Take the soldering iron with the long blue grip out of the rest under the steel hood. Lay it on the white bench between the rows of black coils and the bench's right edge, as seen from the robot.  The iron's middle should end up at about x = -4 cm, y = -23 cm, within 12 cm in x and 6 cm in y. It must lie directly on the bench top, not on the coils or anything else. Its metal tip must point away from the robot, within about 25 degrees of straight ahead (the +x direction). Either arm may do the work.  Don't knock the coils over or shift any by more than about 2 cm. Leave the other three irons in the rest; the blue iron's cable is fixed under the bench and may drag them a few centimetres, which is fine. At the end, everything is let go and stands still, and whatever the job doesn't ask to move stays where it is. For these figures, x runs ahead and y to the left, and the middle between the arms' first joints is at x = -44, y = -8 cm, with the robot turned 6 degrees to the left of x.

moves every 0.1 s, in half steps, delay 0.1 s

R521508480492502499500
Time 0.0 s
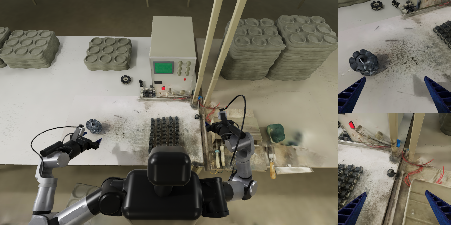C559 R574757389476557579596503527104e603759293 L392759362530560575593500463103e380723247

R543516459484506497500
R536512471488506497500
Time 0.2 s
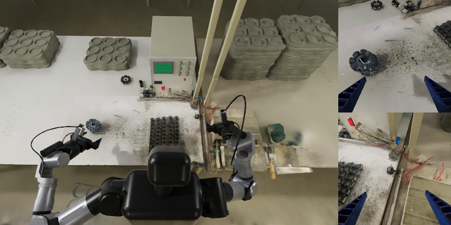C559 R575757388476559577596504527104e604759293 L392759362530560575593500463103e380723247

R536512471488506499490e532468466
R545518459484506497490e541458455
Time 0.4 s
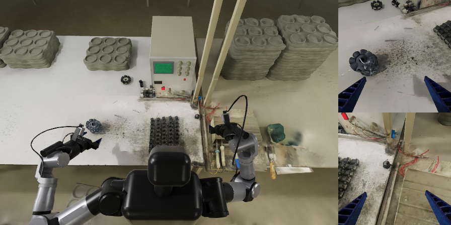C559 R580759383479564574597504524102e606756290 L392759362530560575593500463103e380723247

R557522452482508495495
R538516467486506497500
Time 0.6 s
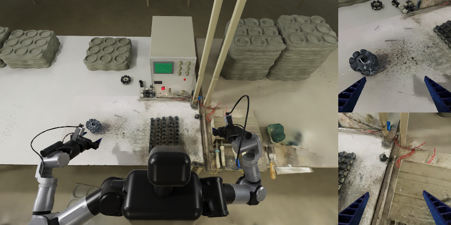C559 R585761379481568571598504522095e610752286 L392759362530560575593500463103e380723247

R538514467488506497494e524464466
R545516457484506497494e529454456
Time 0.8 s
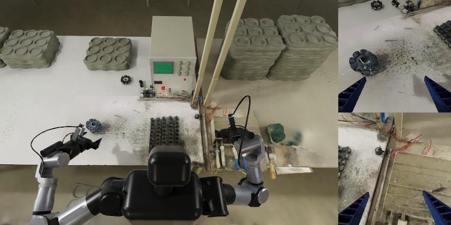C559 R589762375483572568598504520094e612750283 L392759362530560575593500463103e380723247

R557520452480508497500
R538514469486506497500
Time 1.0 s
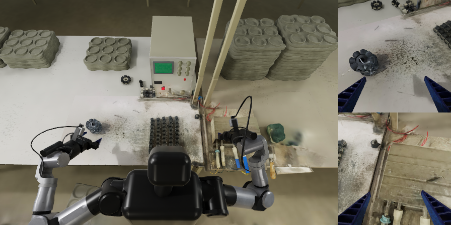C559 R594764371486576563598504517090e614745279 L392759362530560575593500463103e380723247

R538514467488506497493e514466469
R547518457484508497493e517456461
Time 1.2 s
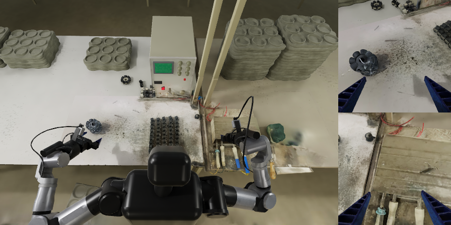C559 R597765367487579560599504515088e616743277 L392759362530560575593500463103e380723247

R557520450480510497500
R536514467486506497500
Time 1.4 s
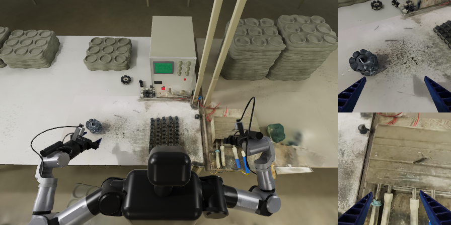C559 R602767362490583555599504512083e617739273 L392759362530560575593500463103e380723247

R536512467488506497494e508466475
R547516457484506497494e510456467
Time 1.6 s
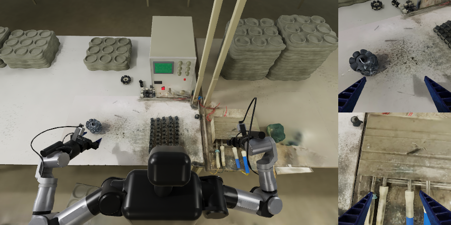C559 R606769359492586551599504510082e618737271 L392759362530560575593500463103e380723247

R555520450480508497500
R536514467486506499500
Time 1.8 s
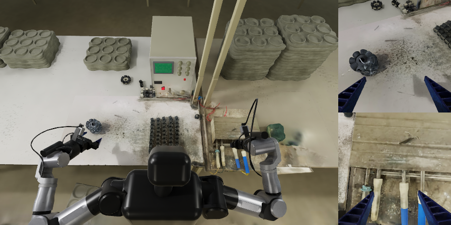C559 R611770354494589545600503508078e619733268 L392759362530560575593500463103e380723247

R536512467488506497493
R541514461486506497493e504460478
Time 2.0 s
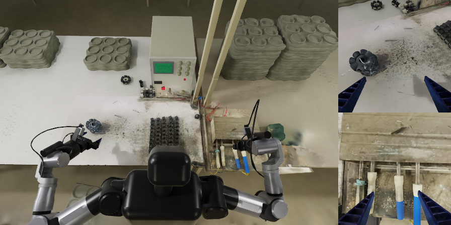C559 R615772351495591541600503505076e619731267 L392759362530560575593500463103e380723247

R541514463486506497500e506452477
R536512469488506497500
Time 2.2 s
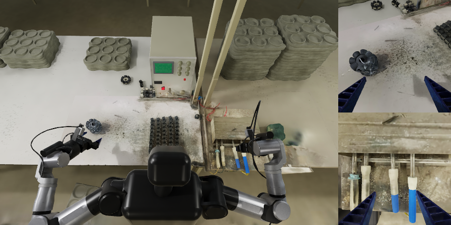C559 R619773347497593537600502503071e619728265 L392759362530560575593500463103e380723247

R523508478492504499500
R519506483492502499500
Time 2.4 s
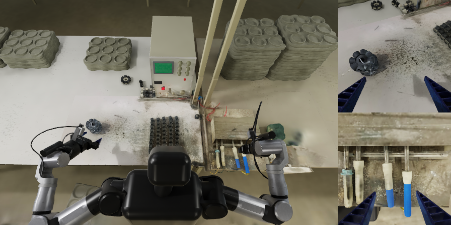C559 R622774344498594533600501502071e620725264 L392759362530560575593500463103e380723247

R517506485494502498500e501470492
R515506485494502500500e501468488
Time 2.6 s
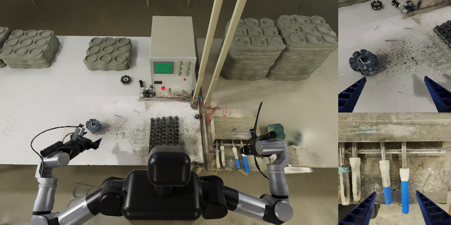C559 R623775343499595531600501501071e620724264 L392759362530560575593500463103e380723247

R515506485494502498500
R511504491
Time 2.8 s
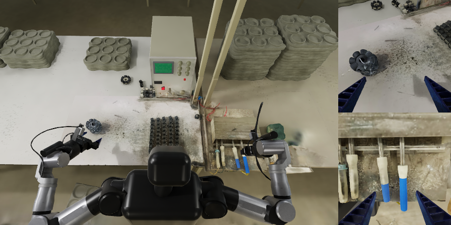C559 R625775341499596529600501501071e620721263 L392759362530560575593500463103e380723247

R510502493498502500500
R509502491496502500500e500480496
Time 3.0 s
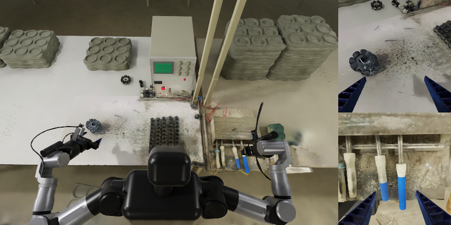C559 R626776340500596528600500500071e620720262 L392759362530560575593500463103e380723247

R507504491e500476496
R509504491498502498500
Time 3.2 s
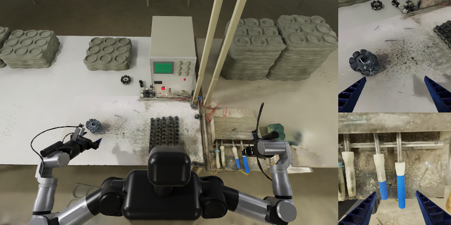C559 R627776340500596527600500500071e620719262 L392759362530560575593500463103e380723247

R506502496
hold
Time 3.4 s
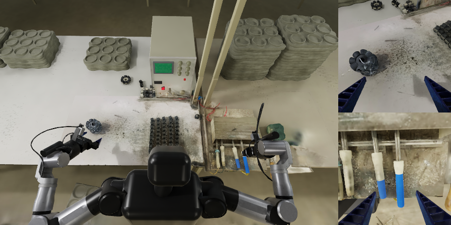C559 R627776339500597526600500499071e620718262 L392759362530560575593500463103e380723247

hold
hold
R506526498494498500485
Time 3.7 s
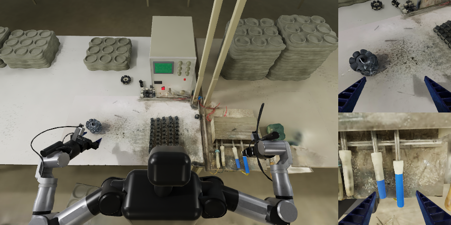C559 R627776339500597526600500499071e620718262 L392759362530560575593500463103e380723247

R508554497490496501485
R510568495490496501476
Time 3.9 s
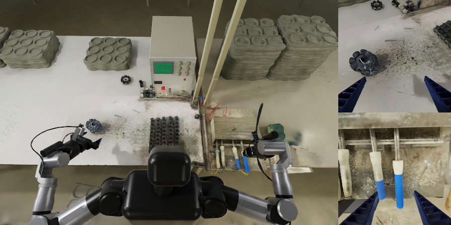C559 R628780339500597524600500500061e620717263 L392759362530560575593500463103e380723247

R508562497490496499483
R506552498492498499491
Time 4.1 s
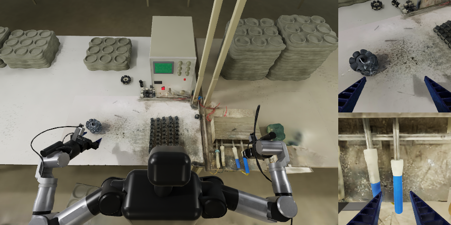C559 R629787338500598520600500501046e620717264 L392759362530560575593500463103e380723247

R504540500
R502532500
